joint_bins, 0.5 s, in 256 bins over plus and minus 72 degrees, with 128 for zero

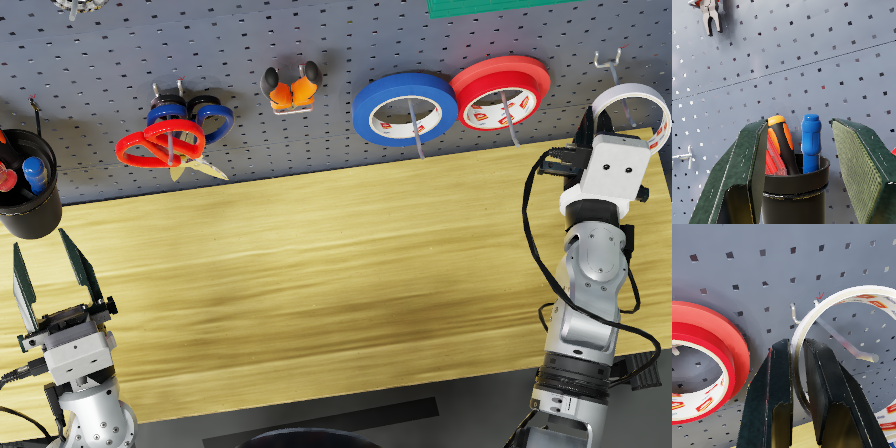R joints -43 -22 -17 25 13 17 5, 461 -248 243, 99 -8 -12, -8 -100 -1, 8. L joints 4 47 -12 -26 -10 -14 52, 271 260 323, 84 33 43, 45 -87 -21, 35. Camera 92 -8 1060, 28 2 -96, 6 -100 0

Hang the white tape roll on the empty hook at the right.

117 129 129 154 124 112 129 0 128 128 128 128 128 128 128 111
